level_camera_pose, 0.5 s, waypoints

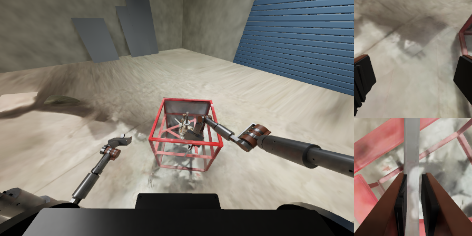R 112 779 433, -21 94 -28, -79 0 61, 12. L -466 763 517, -3 66 75, 100 2 2, 72. Base. Camera 1115, 0 70 71, 100 0 0
R528695358479594472421500561012 L384691379497566575600502502072 B500500500

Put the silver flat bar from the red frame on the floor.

R527682361475594476432501574000
